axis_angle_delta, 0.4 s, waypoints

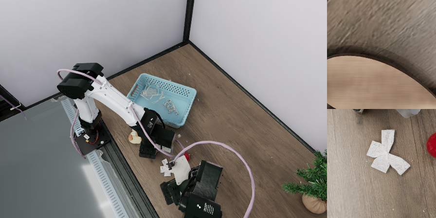R 157 -119 158, 8 56 -83, 99 -16 -2, 94. L 164 71 16, 2 0 -100, -70 -72 -2, 76. Camera 29 -214 832, 31 44 -84, 82 -57 0

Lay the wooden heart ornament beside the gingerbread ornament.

right rotation: -0.81 -0.27 -0.52 0.1; gripper: 9.4
left position: 0.1 -0.9 -0.1; rotation: -0.84 -0.13 -0.52 1.6; gripper: 7.1
